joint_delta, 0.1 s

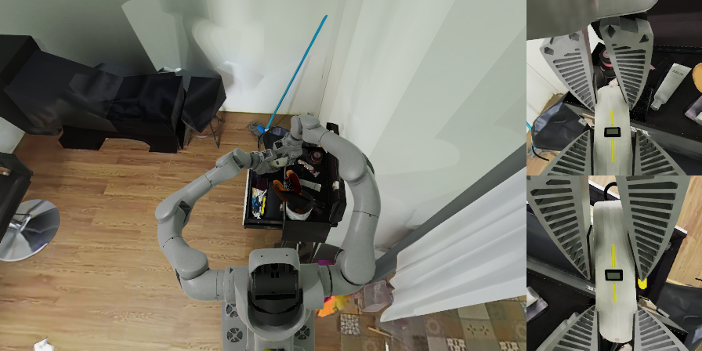R joints 62 -19 -133 -65 43 -9 60, 649 -110 147, 13 12 -98, 93 32 16, 38. L joints -11 36 61 -104 -28 58 -33, 628 -56 150, 40 -54 -74, -91 -29 -29, 47. Camera -163 38 1340, 52 -2 -85, -4 -100 0

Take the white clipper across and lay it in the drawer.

R500500500500499500500492 L499499501500502502500489
